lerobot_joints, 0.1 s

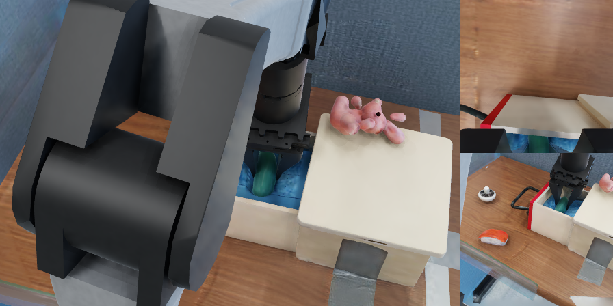R joints -7 113 84 -49 -3 -11, 369 -49 57, 21 2 -98, 7 -100 -1, 22. Camera -11 -97 610, 58 14 -81, 23 -97 0
{"j1.pos": -7.5, "j2.pos": 112.9, "j3.pos": 83.8, "j4.pos": -49.4, "j5.pos": -2.7, "j6.pos": -11.1, "grip.pos": 29}

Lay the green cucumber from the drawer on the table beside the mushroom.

{"j1.pos": -7.2, "j2.pos": 110.6, "j3.pos": 91.1, "j4.pos": -57.5, "j5.pos": -2.7, "j6.pos": -10.9, "grip.pos": 21}
